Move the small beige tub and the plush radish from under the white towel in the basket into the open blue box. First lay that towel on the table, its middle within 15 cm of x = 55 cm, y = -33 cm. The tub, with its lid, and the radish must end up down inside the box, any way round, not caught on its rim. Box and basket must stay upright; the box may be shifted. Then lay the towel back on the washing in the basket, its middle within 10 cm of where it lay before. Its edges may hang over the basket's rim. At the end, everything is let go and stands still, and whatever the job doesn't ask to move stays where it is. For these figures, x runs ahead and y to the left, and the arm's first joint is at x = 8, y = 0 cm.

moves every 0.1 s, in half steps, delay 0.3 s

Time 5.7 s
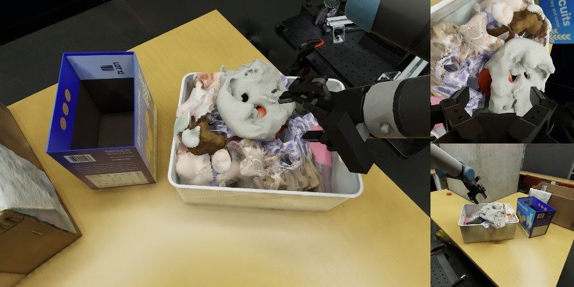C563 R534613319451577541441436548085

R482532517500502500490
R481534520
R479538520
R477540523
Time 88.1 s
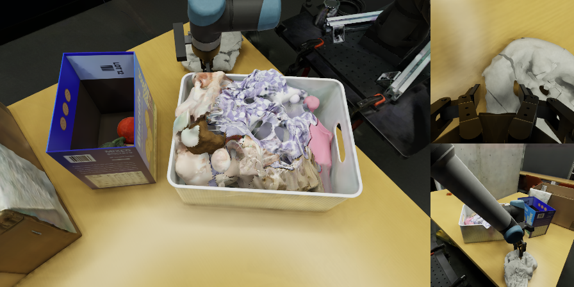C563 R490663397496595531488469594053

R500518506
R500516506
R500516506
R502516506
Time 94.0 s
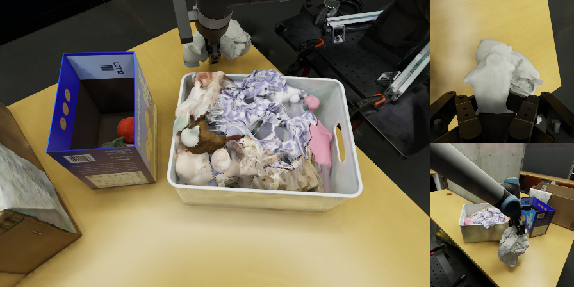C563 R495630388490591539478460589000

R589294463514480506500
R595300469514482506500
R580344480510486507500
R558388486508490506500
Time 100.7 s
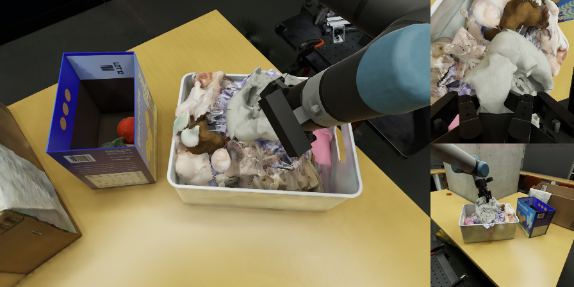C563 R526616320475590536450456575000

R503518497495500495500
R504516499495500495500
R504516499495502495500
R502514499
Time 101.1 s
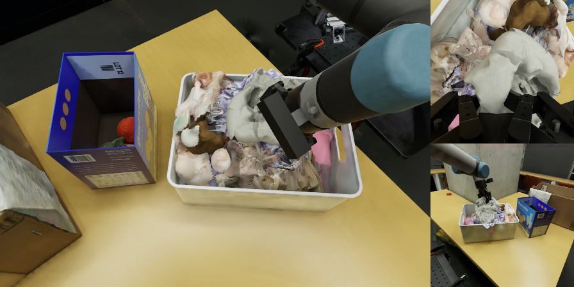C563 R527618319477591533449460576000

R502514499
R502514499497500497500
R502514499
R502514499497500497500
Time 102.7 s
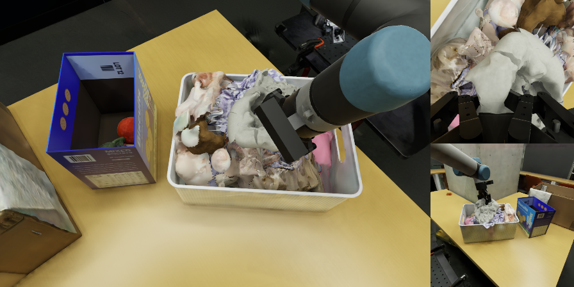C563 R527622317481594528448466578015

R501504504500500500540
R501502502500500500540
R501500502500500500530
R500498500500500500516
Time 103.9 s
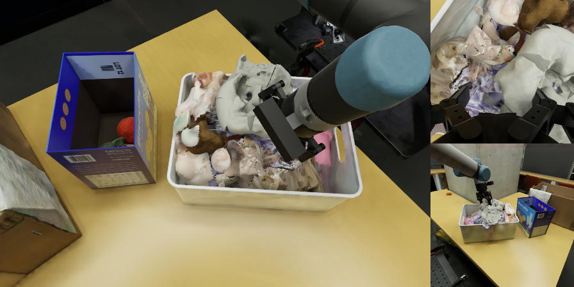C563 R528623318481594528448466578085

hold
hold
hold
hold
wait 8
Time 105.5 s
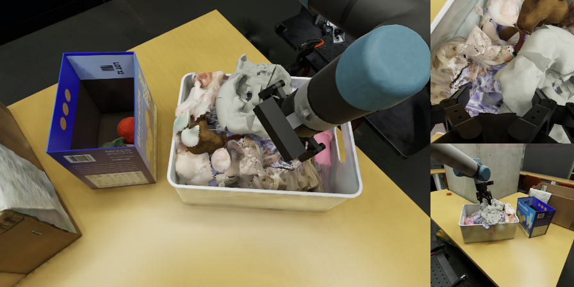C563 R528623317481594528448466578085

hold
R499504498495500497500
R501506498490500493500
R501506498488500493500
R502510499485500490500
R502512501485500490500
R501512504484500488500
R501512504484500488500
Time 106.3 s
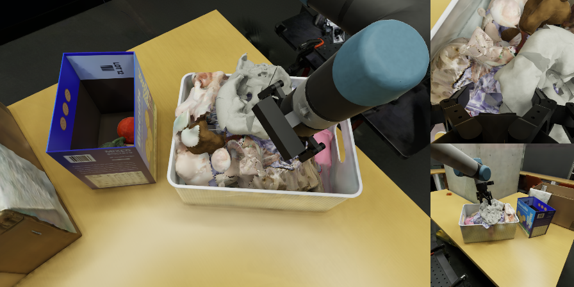C563 R528623317483595525447470579085

R501512504484500488500
R503512503484500488500
R503512503484500488500
R503514503484500488500
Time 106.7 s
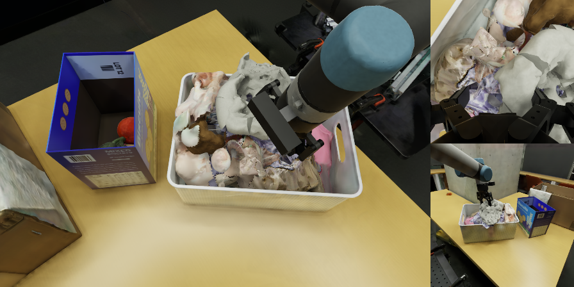C563 R528624316487597519446477581085

R503514503484500488500
R503514503487500489500
R503514503487502489500
R503512503487502489500
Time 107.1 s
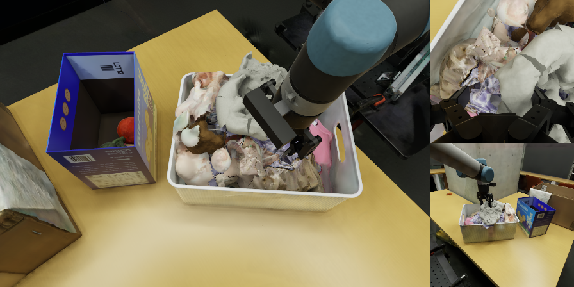C563 R528625316492599511445486582085

R503512503487502491500
R501508504492500492500
R501508504495500495500
R501506504
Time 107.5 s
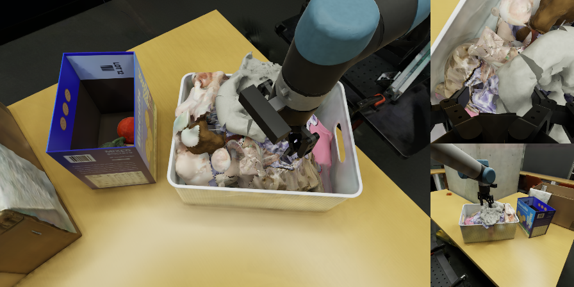C563 R528626316496600505445493583085

R501506504
R501506504
R501504504
R501504504
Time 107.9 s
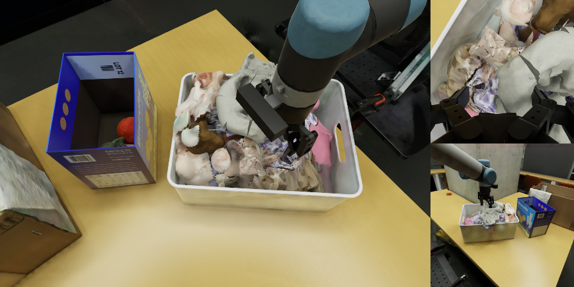C563 R528626316497600503444496583085

hold
hold
hold
hold
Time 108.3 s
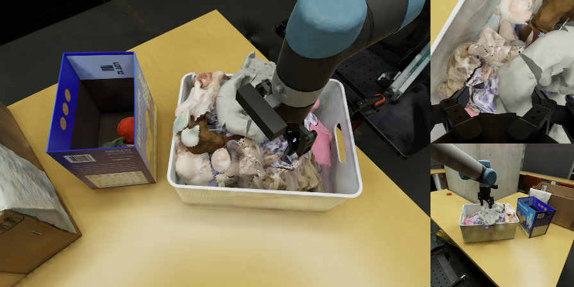C563 R528627316498600503445497583085

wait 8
R499486498
R499474498
R499462498
R499454498
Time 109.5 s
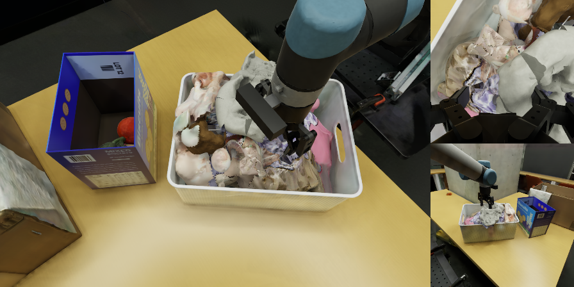C563 R528627317498600503445497583085

R500450500
R500458500
R500458500
R499456498
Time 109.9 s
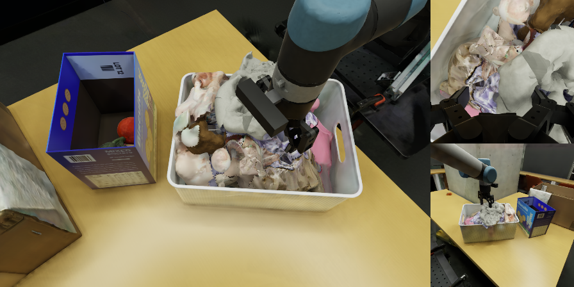C563 R528623317498600503445496583085

R499454498
R499450498
R499448498
R499448498
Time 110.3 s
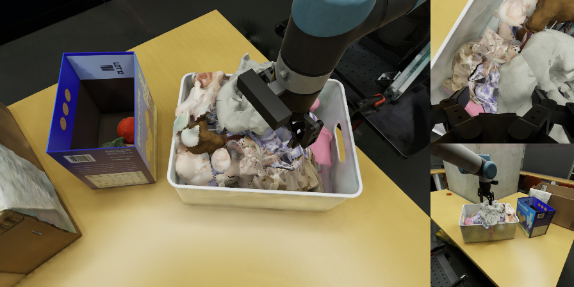C563 R528618317498600503445496583085

R500446500
R500450500
R500450500
R499450498
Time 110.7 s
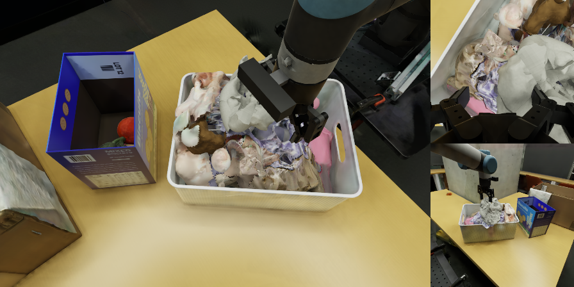C563 R528612317498600503445496583085

R499450498
R499450498
R500462500
R500474500
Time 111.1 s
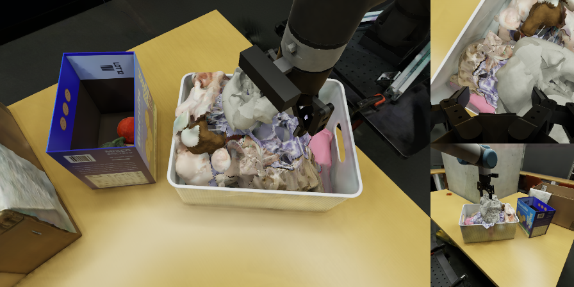C563 R528607317498600503445496583085

R500484500
R500490500
R499494498
R499496498
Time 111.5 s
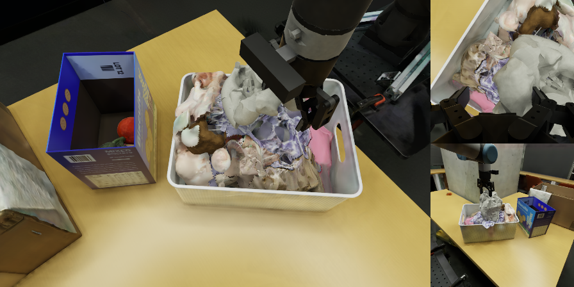C563 R528603317498600503445496583085

hold
hold
hold
hold
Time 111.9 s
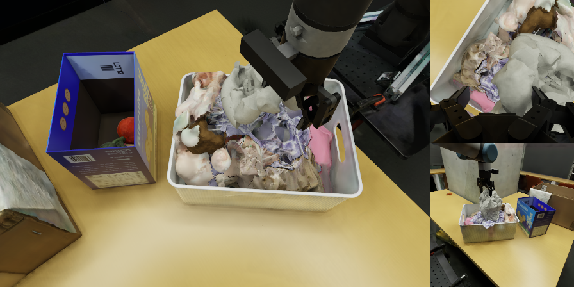C563 R528602317498600503445496583085

hold
R503512497
R502524493
R504536491
R505544488
R505552488
R507556488
R507558488
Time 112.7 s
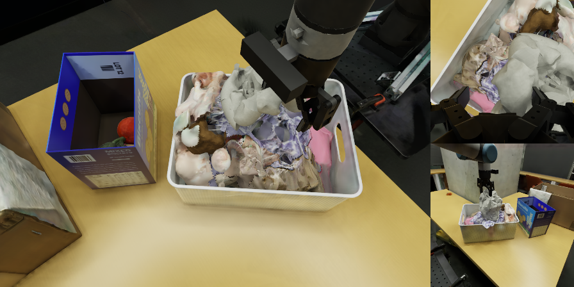C563 R528603316497600502444496583085

R507560490
R507560490
R506554492
R506554492
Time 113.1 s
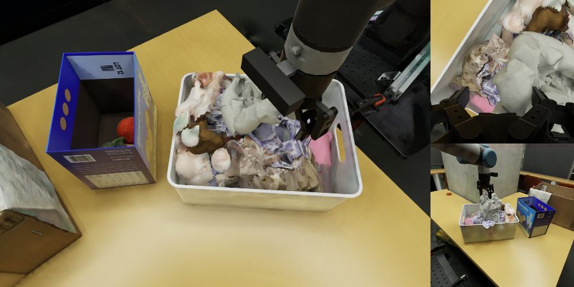C563 R529608314497600502444496583085

R506556492
R506558492
R506560492
R507552494
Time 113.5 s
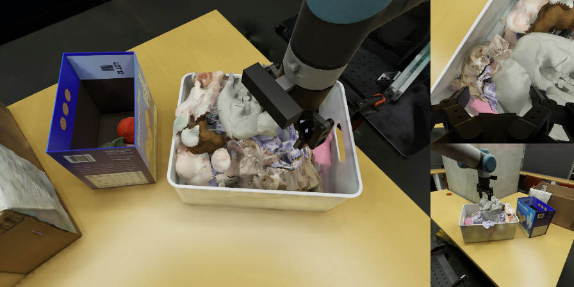C563 R529613313497600502444496583085

R507552496
R507554496
R507554496
R508546500501492498500
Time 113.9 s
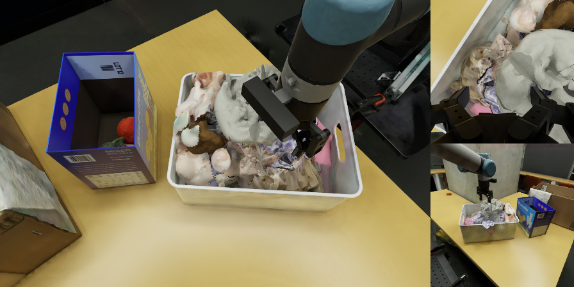C563 R529619312497600502444496583085

R510536506501482498500
R513526511501468498500
R517520516501456498500
R518514520501448498500
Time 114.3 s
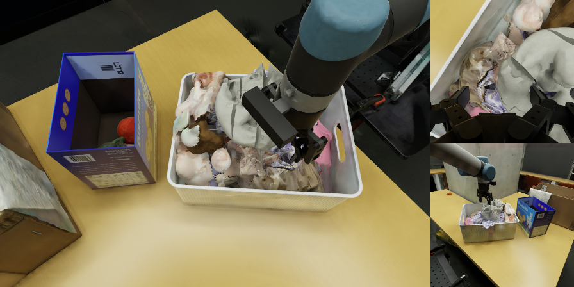C563 R530623311497600502443496582085

R519510522501444498500
R515508525501442498500
R514506527499442498500
R512506530500440500500
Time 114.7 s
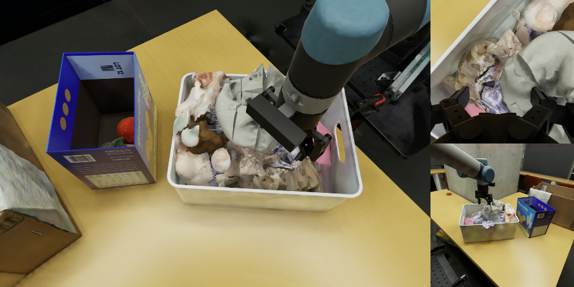C563 R531625312497600502429496570085

R512506530500440500500
R511506530500440500500
R509506531500442500500
R507506525502456499500
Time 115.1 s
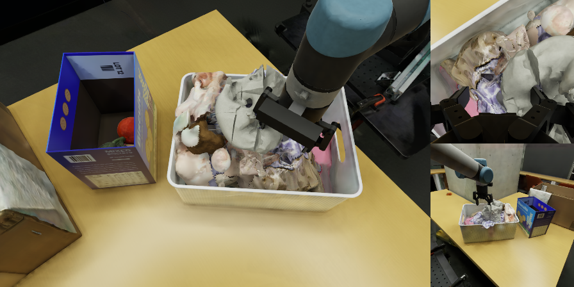C563 R533625315497600501414497550085

R505496524502462499500
R504488522501466498500
R503476518501476498500
R502468514499484498500
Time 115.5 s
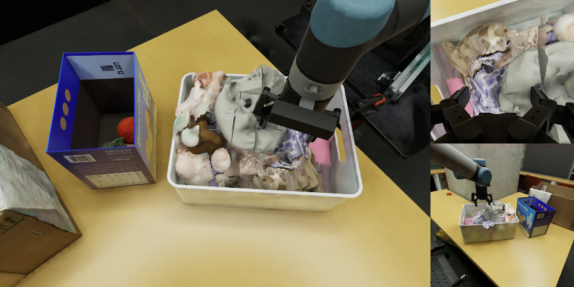C563 R534625317496600501405496530085

R501462510499492498500
R500466506
R499474504
R499484504
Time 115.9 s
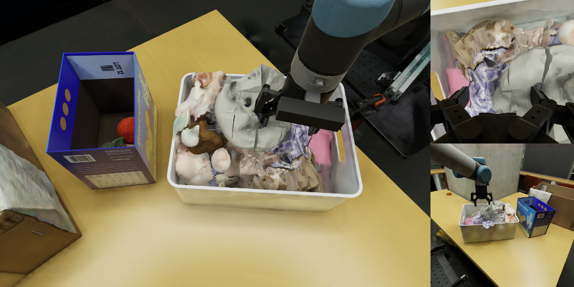C563 R534622319497600501402497520085

R499492504
R497496505
R497498503
R497498503
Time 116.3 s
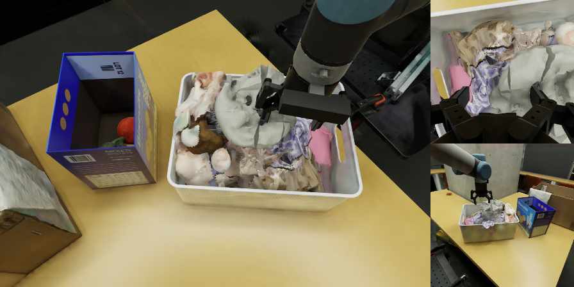C563 R535619319497600500402497519085

hold
hold
hold
hold
hold
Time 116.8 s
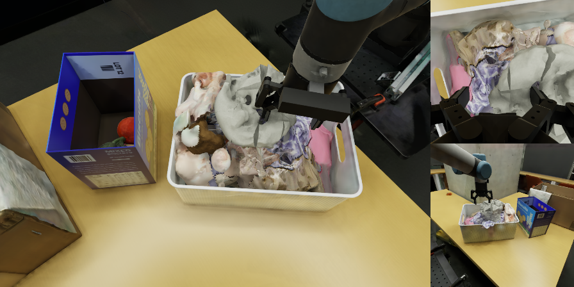C563 R534618320497600500402497520085

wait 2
R502488499
R502476499
R502466499
R500458500
R500458500
R500456500
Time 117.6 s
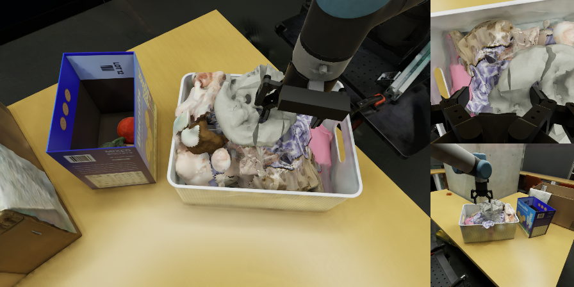C563 R534617320497600500402497520085

R500454500
R500452500
R500450500
R500450500
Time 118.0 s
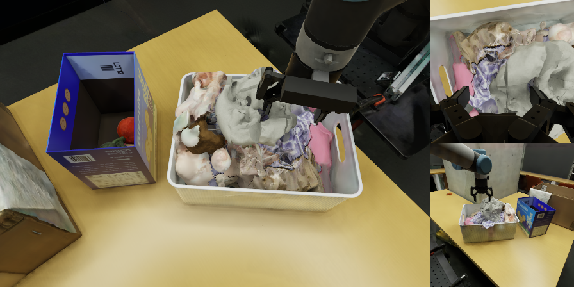C563 R534612320497600500402497520085

R500450500
R500450500
R500450500
R500450500
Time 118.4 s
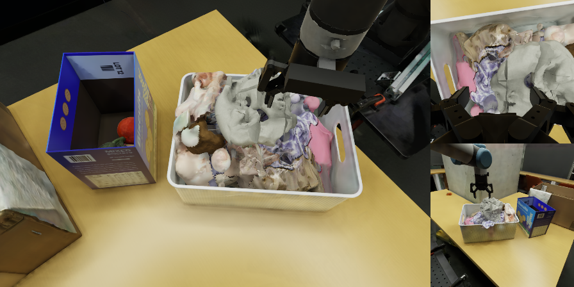C563 R534606320497600500402497520085

R500450500
R500458500
R500470500
R500482500
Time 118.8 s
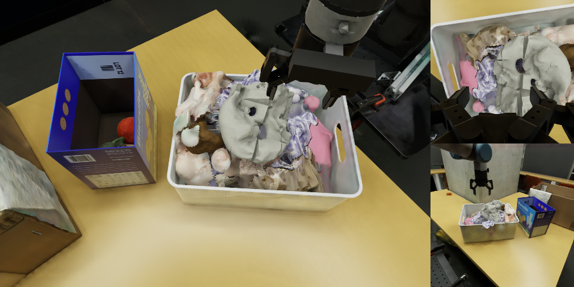C563 R534600320497600500402497520085

R500490500
R500494500
hold
hold
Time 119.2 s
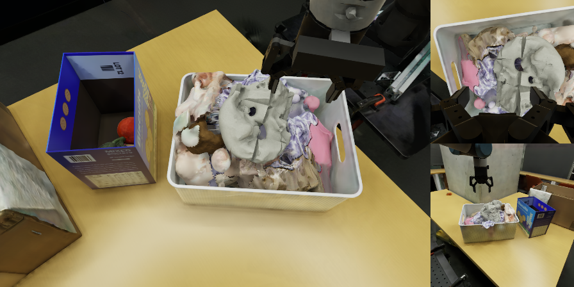C563 R534596320497600500402497520085

hold
hold
hold
hold
